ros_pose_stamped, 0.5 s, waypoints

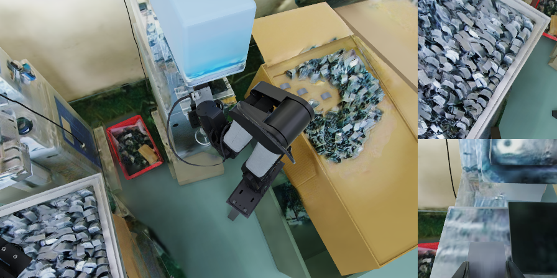R 309 -323 49, 81 -45 -38, -48 -88 1, 21. L 270 271 296, 44 0 -90, 1 -100 0, 98. Camera 0 22 808, 23 -32 -92, -79 -61 1
right_pose: {position: {x: 0.3088, y: -0.3231, z: 0.0488}, orientation: {x: 0.804, y: -0.203, z: 0.540, w: 0.144}}
right_gripper: {position: 0.0210}
left_pose: {position: {x: 0.2705, y: 0.2715, z: 0.2961}, orientation: {x: 0.974, y: 0.003, z: 0.225, w: 0.000}}
left_gripper: {position: 0.0982}

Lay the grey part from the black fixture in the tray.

right_pose: {position: {x: 0.3649, y: -0.1285, z: 0.0294}, orientation: {x: 0.841, y: 0.014, z: 0.540, w: 0.019}}
right_gripper: {position: 0.0136}
left_pose: {position: {x: 0.2705, y: 0.2715, z: 0.2964}, orientation: {x: 0.974, y: 0.003, z: 0.226, w: 0.000}}
